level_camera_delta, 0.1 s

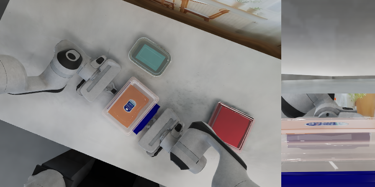R 23 950 -26, -73 27 63, 66 0 75, 0. L -120 946 97, 73 26 -63, 65 -1 76, 0. Camera 973, 0 100 9, 100 0 0

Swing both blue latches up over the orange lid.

R502497496499499499500 L499498500500500501500
